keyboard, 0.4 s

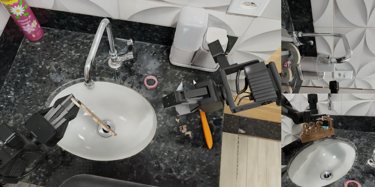R 72 605 198, -89 43 -14, 42 90 7, 88. L -179 635 222, 67 -3 75, 75 -1 -67, 16. Camera 753, 0 93 36, 100 0 0

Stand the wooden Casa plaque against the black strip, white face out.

R> d16 r1 w16 i1 e2 l1 L> a25 f11 w44 k3 q9 j4 x14
